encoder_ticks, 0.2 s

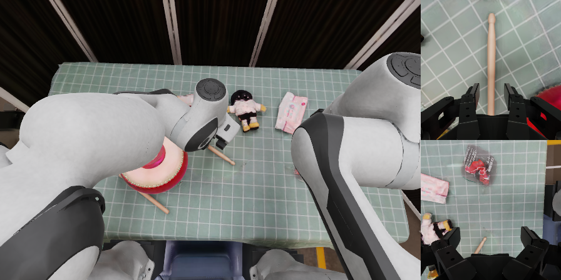R joints -1 -41 0 -153 -1 112 45, 328 -260 308, 0 -1 -100, -100 3 0, 85. L joints -11 11 -19 -139 7 149 41, 420 1 91, 0 0 -100, -85 53 1, 36. Camera 131 -9 874, 35 1 -94, 6 -100 1
2035,1579,2045,302,2041,3325,2563,85,1919,2170,1836,462,2127,3747,2519,36

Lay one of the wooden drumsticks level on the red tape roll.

2035,1579,2045,302,2041,3325,2563,85,1910,2203,1848,462,2152,3777,2499,36
